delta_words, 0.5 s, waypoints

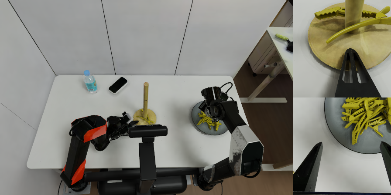R 324 796 432, 18 87 46, 76 17 -62, 72. L -37 938 436, 75 37 55, 58 2 -81, 0. Camera 953, 2 84 54, 100 -2 0

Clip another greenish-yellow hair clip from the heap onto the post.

R right 89 up 39 away 14 tipnear 4 cw 31 tipleft 3 open 7 L left 6 down 21 near 6 tipnear 4 tipleft 3
